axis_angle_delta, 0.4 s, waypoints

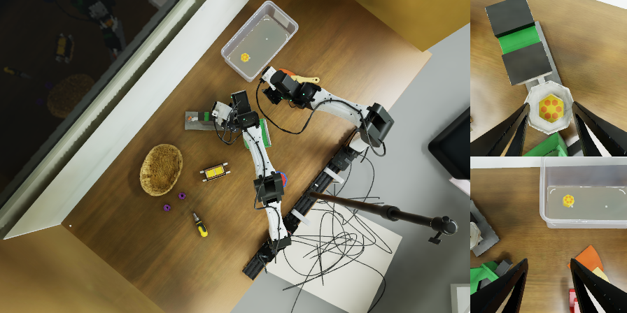R 436 -206 145, 57 -2 -82, -3 -100 0, 57. L 495 -5 91, 45 15 -88, 32 -95 0, 57. Camera 314 157 1424, 4 -5 -100, -77 -64 0

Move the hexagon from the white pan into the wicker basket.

right position: 0.0 0.0 0.0; rotation: -0.29 0.80 -0.52 0.1; gripper: 5.8
left position: -0.3 -0.3 -0.7; rotation: 0.38 0.69 -0.62 0.8; gripper: 5.8
